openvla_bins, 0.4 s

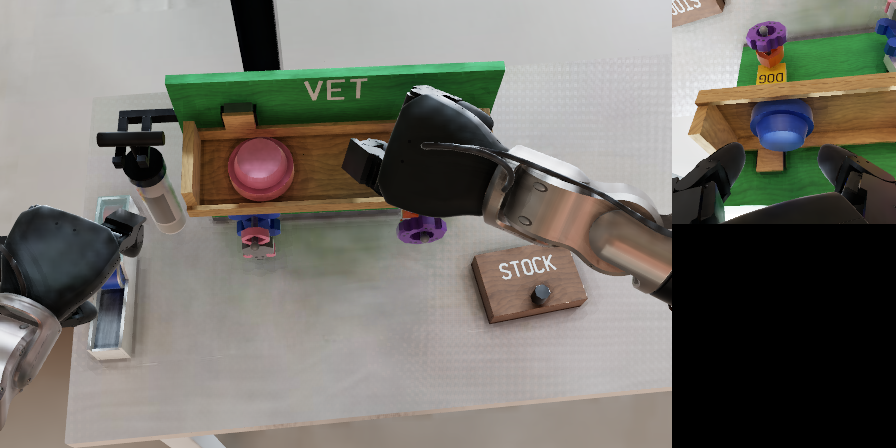R 72 -59 612, 3 -20 98, -100 -7 2, 56, tips -14 49 130, -16 114 128, -47 42 59. L -215 51 671, 3 24 97, 51 -84 19, 53, tips 11 52 126, 11 114 134, 45 42 55. Camera 776, 0 -44 -90

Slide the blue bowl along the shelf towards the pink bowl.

129 128 127 128 128 128 162 128 128 128 128 128 128 128 128 128 143 118 109 166 120 190 160 128 128 128 128 128 128 128 128 128
